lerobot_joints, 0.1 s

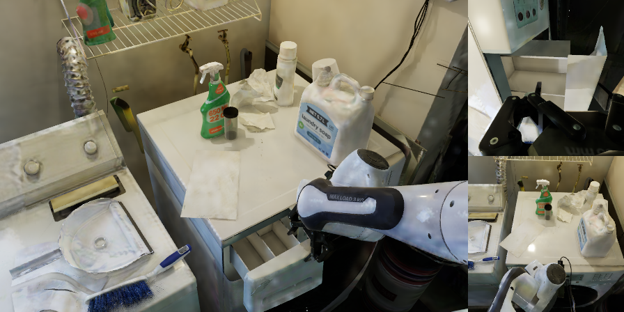R joints 2 -28 -3 -165 28 143 -121, 369 42 85, 14 28 -95, -98 -12 -18, 78. Camera -90 392 925, 68 -25 -69, -35 -94 0
{"j1.pos": 2.0, "j2.pos": -28.4, "j3.pos": -2.5, "j4.pos": -164.8, "j5.pos": 28.0, "j6.pos": 142.9, "j7.pos": -121.2, "grip.pos": 88}

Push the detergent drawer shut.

{"j1.pos": 7.7, "j2.pos": -25.4, "j3.pos": -5.5, "j4.pos": -165.0, "j5.pos": 36.9, "j6.pos": 153.0, "j7.pos": -127.5, "grip.pos": 89}
